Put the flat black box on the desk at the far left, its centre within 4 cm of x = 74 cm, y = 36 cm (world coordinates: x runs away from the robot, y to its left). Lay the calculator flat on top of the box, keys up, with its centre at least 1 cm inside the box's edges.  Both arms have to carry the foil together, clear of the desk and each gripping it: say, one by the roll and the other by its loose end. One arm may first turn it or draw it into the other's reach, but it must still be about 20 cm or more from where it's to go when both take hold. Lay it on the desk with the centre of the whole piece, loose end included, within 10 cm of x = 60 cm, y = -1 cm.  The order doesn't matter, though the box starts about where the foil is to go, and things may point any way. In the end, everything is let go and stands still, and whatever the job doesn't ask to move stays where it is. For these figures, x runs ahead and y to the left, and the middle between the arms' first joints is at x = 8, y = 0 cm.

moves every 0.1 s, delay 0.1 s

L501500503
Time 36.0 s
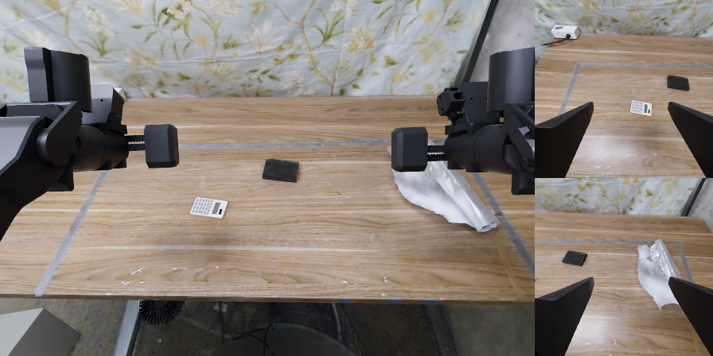C547 R566591347499565576600499501087 L442590349502567574600498500087

L506500511500502499500
L511500521499504499500
L518503532499506499500
L525506541499508498500
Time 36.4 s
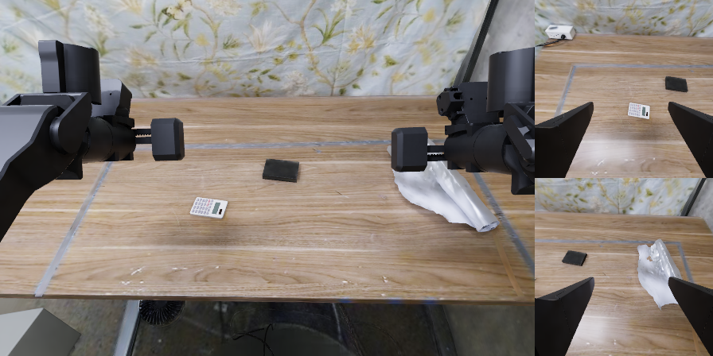C547 R566591347499565576600499501086 L445591355504568574600497497087

L532510548499510497500
L537515552498511497500
L544523555497512497500
L549530555497513497500
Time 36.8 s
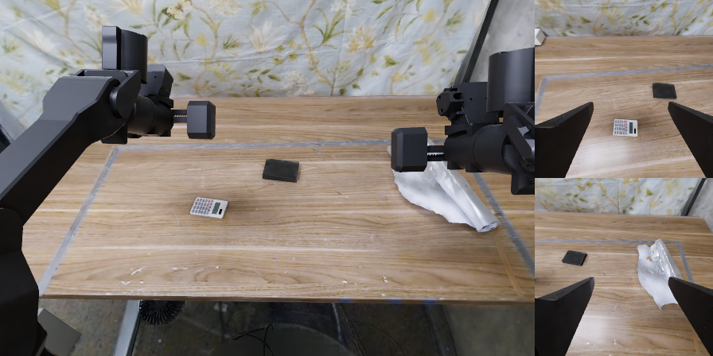C547 R566591347499565576600499501086 L458597374517569570598492484087

L553537554498513497500
L556544549498513497500
L557550543497512497500
L557553536497512497500
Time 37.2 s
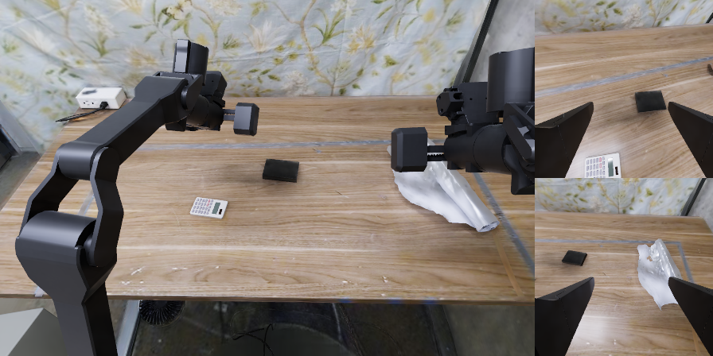C547 R566591347499565576600499501086 L480614395532571563594487468087

L553552529498511497500
L549552521498510497500
L543548515498509498500
L535539510498508498500
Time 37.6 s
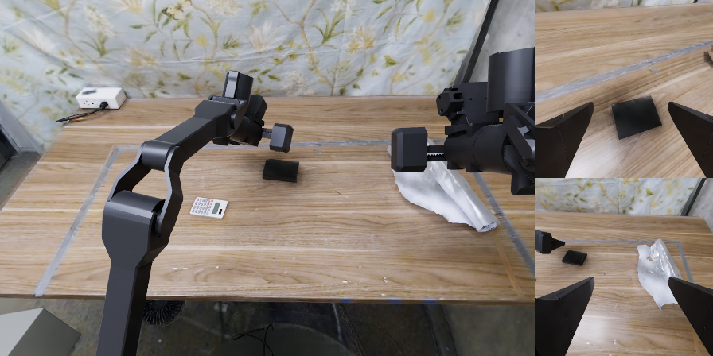C547 R566591347499565576600499501086 L500637405543572554588481455087

L526530506499506499500
L515517503
L506506501
hold
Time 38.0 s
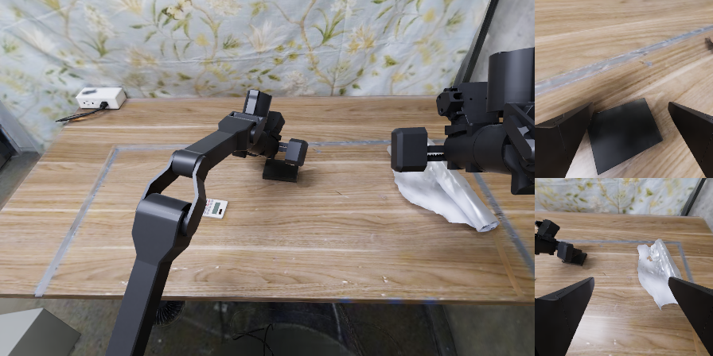C547 R566591347499565576600499501086 L509648406547573550584479450087

hold
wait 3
L501503503499500500500
L502509506
L503512507
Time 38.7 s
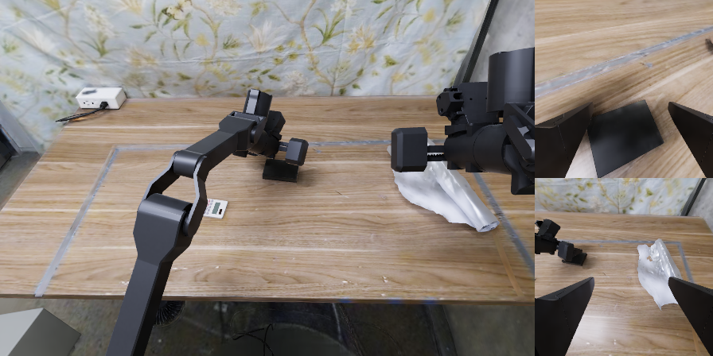C547 R566591347499565576600499501086 L510648407547573550584479450087

L503513506499500501500
L502512504
L501511502
L499509497
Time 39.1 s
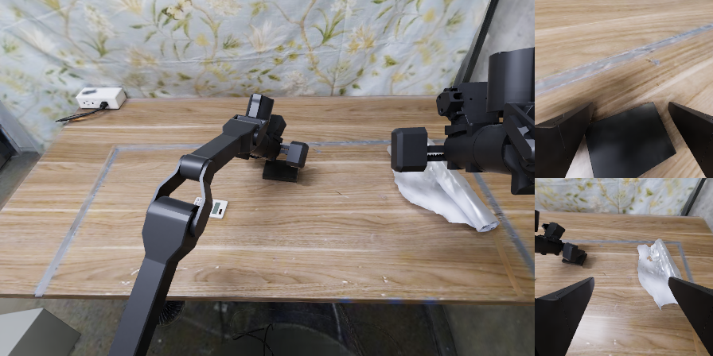C547 R566591347499565576600499501086 L510653409547574549584480450087

L497506492499501500500
L495503489498501501500
L494503486497501501500
L496502491
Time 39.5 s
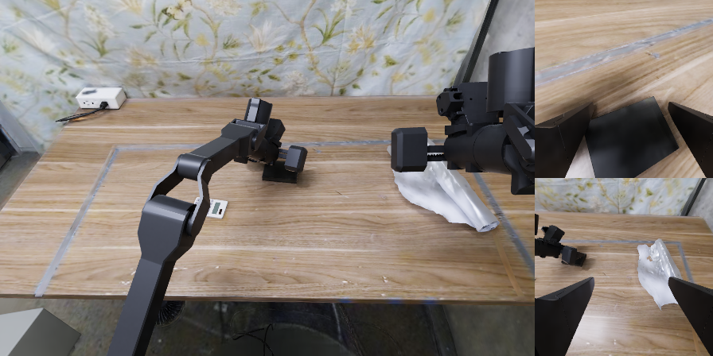C547 R566591347499565576600499501086 L509654406547574548584479450087

L496503491
L495503488498500501500
L496504490
L497504490
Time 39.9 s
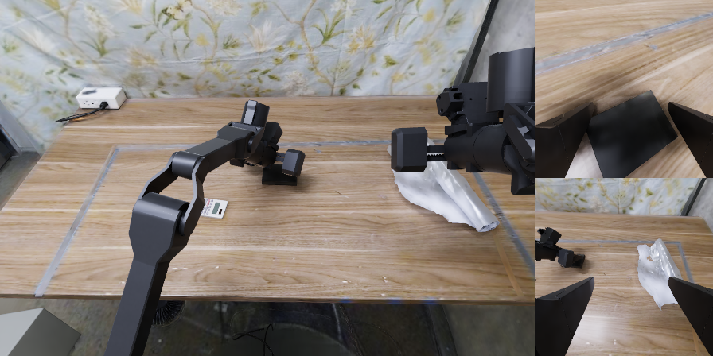C547 R566591347499565576600499501086 L507654403547575547584479450087

L495503488498501501500
L497504490
L497502491
L495503489498500501500
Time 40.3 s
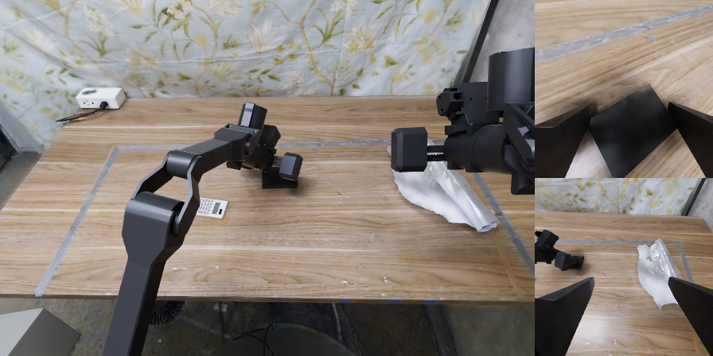C547 R566591347499565576600499501086 L505654399546576545584479450087

L496504491
L498498495
L499493496499500501500
L499492495500505503500
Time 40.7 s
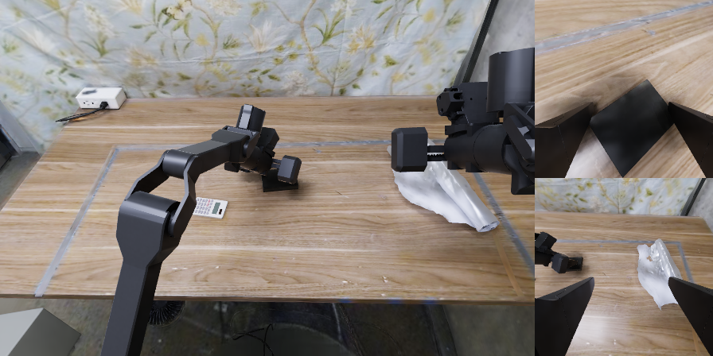C547 R566591347499565576600499501086 L504654396545578544584479450087

L499493495501510505500
L499495494503515507500
L498497494503516507500
L499499495501511504500
